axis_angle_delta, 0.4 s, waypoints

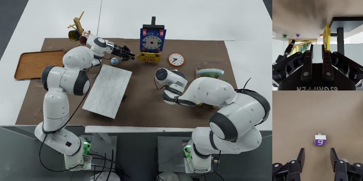R 434 -228 57, 33 -29 -90, -49 -87 10, 48. L 627 39 114, -5 -88 -47, 100 -6 1, 24. Camera -168 -4 1145, 44 1 -90, 2 -100 0

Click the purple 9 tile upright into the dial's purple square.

right position: 1.0 -1.9 -2.6; rotation: 0.99 0.14 -0.02 6.5; gripper: 4.8
left position: 0.3 -0.1 -0.2; rotation: 0.13 0.98 0.16 0.2; gripper: 2.4
